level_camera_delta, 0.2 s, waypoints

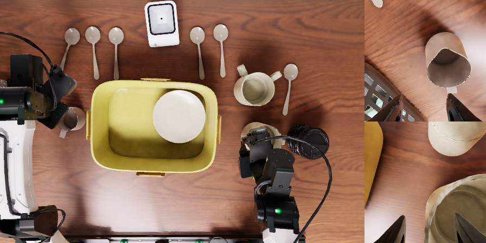R 195 893 -122, -12 86 50, 97 1 22, 41. L -331 871 -26, -10 99 -10, 81 3 -58, 38. Camera 1018, 1 100 -7, 100 -1 0

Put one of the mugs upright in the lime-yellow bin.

R500500500500500500499 L489522486489500504499
